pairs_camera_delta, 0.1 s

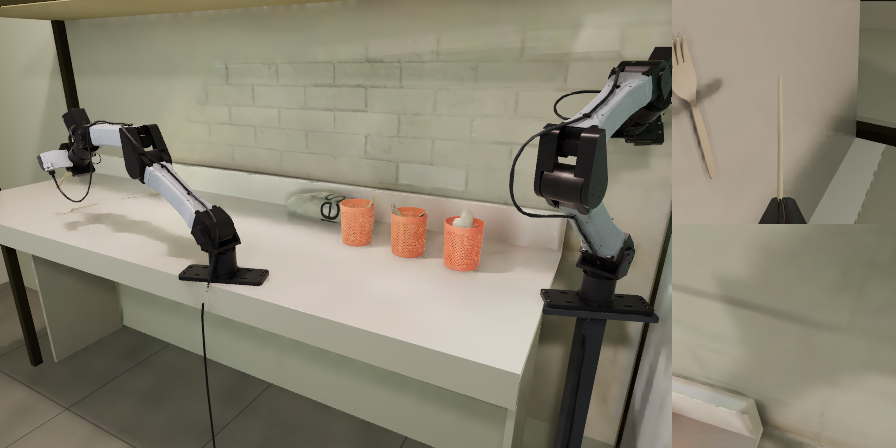R 607 -185 1045, 16 23 96, 98 6 -18, 98. L -819 -168 1464, -66 32 68, -41 -91 3, 1. Camera 478, -1 -94 -33

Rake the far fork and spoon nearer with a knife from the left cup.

R: position x=+0 y=+0 z=+0 | L: position x=-6 y=-8 z=+1 rotation rx=+1.7 ry=-1.6 rz=+1.3 grip=-1
